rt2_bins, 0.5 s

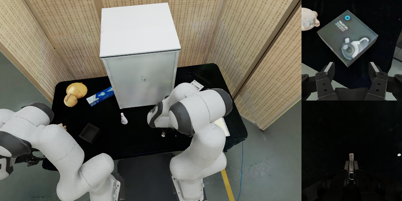R 287 -150 24, -23 11 -97, -47 -88 1, 6. L 216 641 79, 27 -49 -83, -88 -48 0, 56. Camera -158 -39 1191, 52 -4 -85, -11 -99 -2

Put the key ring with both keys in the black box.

0 127 129 141 127 127 129 143 128 128 128 128 128 128 87
